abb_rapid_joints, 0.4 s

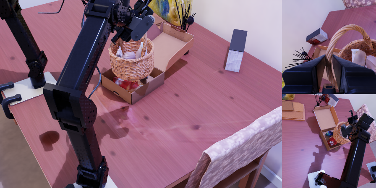R joints 40 82 107 -59 6 124, 295 -74 394, 70 46 -54, 67 -16 73, 44. L joints -33 77 83 -36 -5 -140, 349 96 341, 78 -38 -49, -62 -50 -61, 14. Camera -141 -849 854, 37 67 -64, 87 -49 0
T_ROB_R: MoveAbsJ [40.1,81.7,107.4,-59.1,6.1,124.0], vmax, fine, tool0;
T_ROB_R: g_MoveTo 44.4;
T_ROB_L: MoveAbsJ [-33.2,77.5,83.3,-35.7,-4.8,-140.1], vmax, fine, tool0;
T_ROB_L: g_MoveTo 14.1;

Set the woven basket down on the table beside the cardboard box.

T_ROB_R: g_MoveTo 44.9;
T_ROB_L: MoveAbsJ [-22.8,70.6,78.8,-39.0,1.6,-135.7], vmax, fine, tool0;
T_ROB_L: g_MoveTo 0.0;
